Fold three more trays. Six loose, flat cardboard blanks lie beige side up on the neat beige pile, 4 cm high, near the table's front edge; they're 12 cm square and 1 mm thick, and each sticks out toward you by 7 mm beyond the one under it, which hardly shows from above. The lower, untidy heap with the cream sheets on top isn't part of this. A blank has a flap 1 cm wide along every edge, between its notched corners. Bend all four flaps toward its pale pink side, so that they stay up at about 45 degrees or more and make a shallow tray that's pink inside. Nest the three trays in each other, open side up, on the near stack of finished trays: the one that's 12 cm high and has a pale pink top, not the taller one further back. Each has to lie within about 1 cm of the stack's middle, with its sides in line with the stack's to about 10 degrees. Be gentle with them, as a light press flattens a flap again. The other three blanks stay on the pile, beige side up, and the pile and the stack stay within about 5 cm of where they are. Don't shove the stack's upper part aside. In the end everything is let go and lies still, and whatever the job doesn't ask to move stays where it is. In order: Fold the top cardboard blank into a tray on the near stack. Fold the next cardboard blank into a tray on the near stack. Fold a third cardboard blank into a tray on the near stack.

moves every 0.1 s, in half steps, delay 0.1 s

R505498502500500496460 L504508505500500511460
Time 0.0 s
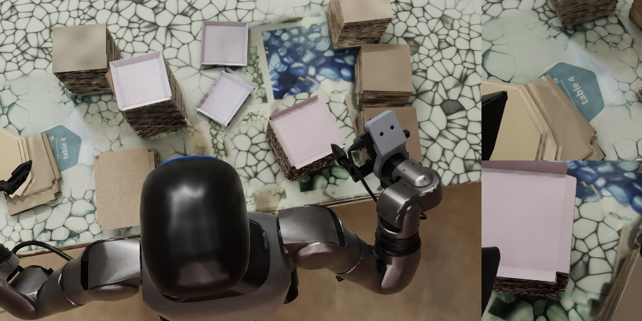C575 R549696317457558569585502552082e562693256 L397698306526558577596496471082e417688245

R511496507500500494460 L508516510499500522460
R523490517500500483460 L520532520503502550460
R532486524500498472472 L529544526507504570472
R540478532498496460485e536438512 L545550524515510586484e554544450
R545476537498496454495e537426514 L552546519521514592495e565538440
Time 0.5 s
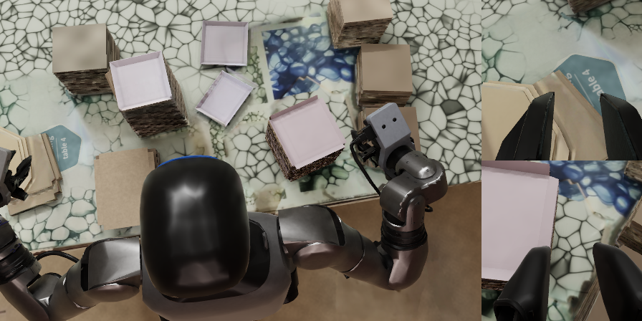C575 R554694320464563569585491553023e565689258 L400705308509562578593523471024e422694241

R533470539497490450500 L565536502529522574500
R530466540498490449500 L569522490536528557500
R520466537494488449500 L570506466540532528500
R518466538494488449500 L575498449541534506500
R506464538494484449500 L575488426540532468500
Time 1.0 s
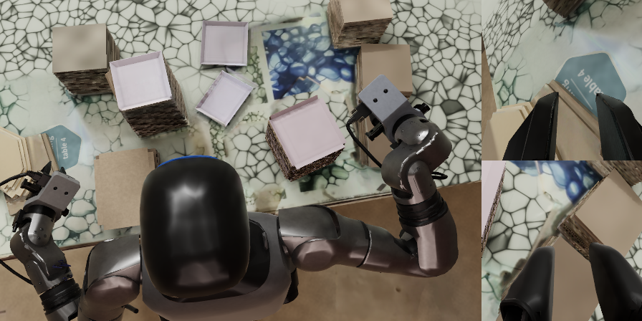C575 R560688328486576563570463561021e572672264 L413714304498545589570564469021e438698227

R497464537492482450500 L578476412540530441500
R489468534493482458500 L569470411530520419500
R485472529494484466500 L561470416523512411500
R484478525495486476500 L553474429510504407500
R479480525497486480500 L547478436503496403500
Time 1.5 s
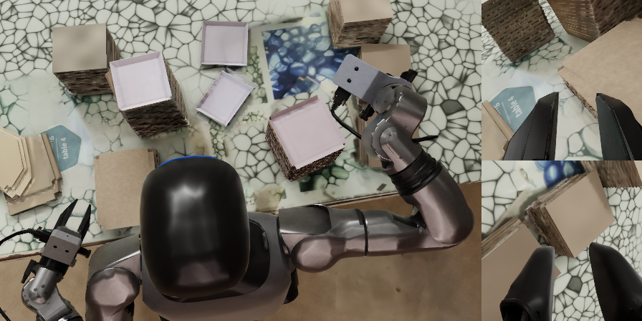C575 R558683334504583556545449573021e571658273 L428712285528521594589532466021e448690216

R480484522497488486500 L542486446490492403500
R480486520496488489500 L539488456486488405500
R476490517495488493500 L538494465479486408500
R476494515497488497500 L536498470472482408500
R478494515498490501500 L534502477468482414500
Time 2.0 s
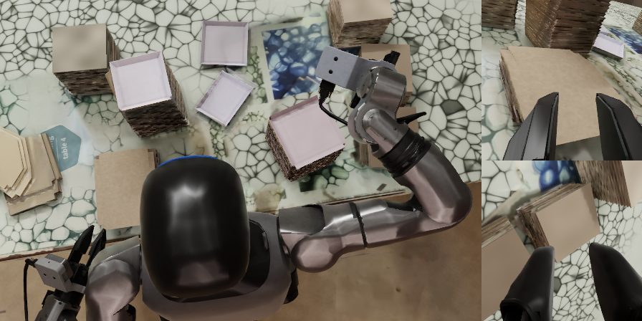C575 R553681338508585552531448580021e568652279 L436710274531510595590465474021e452680210

R478494516499492503500 L530504483465480417500
R481494513499494503500 L524504489470484436500
R487492511 L517504494479488454500
R492492507 L509502497488492474500
R496492506 L505502496493494488500
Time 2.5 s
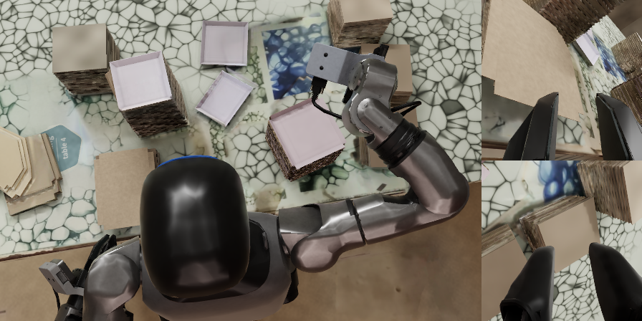C575 R550682340505587550527451583021e567650282 L441711271528517595566425494021e452671208

R498492505 L503500497496496495500
R498490505 L502500495
R497490503 L502500495
R497492503 L502500495
R497492503
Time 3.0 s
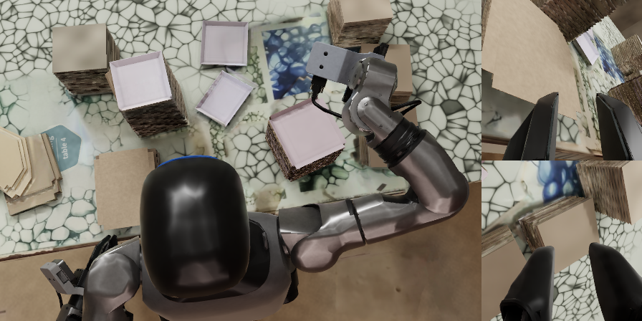C575 R549682340505586550528451582021e567650282 L441711271527518595564423496021e452670208

R498494501
R499496503
hold
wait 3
L502504499499496492500
L502508499498492484500
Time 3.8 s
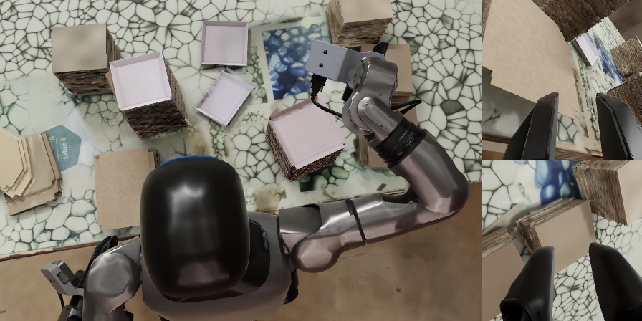C575 R549681341505586551528450582021e567649282 L442711271526518595563422497021e453670207

L506520500494482466500
L511530500490474450500
L517538505487466436500
L518540508487464430500
L517540517488466432500
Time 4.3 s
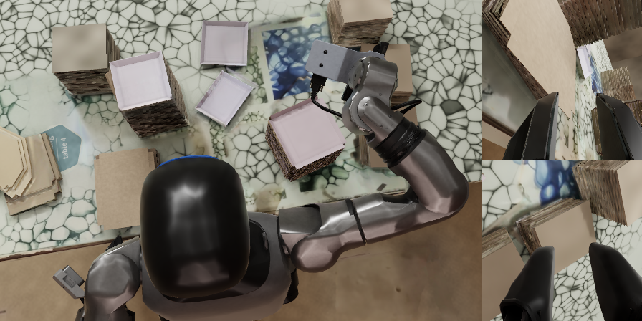C575 R549681341505586551528450582021e567649282 L444716271515517597535407511021e455672208

L515538524489470436500
L509526531492478454500
L505516532494488472500
L504506522498496488500
L503500514500498494500
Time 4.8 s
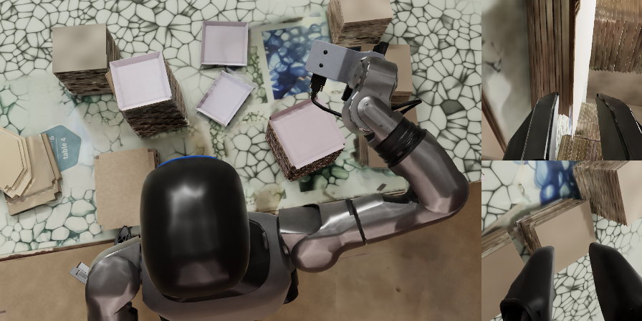C575 R549681341505586551528450582021e567649282 L445722276504521598499402521021e457677209

L502498506
L504498505
L503498503
hold
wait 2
L501498502503502501479
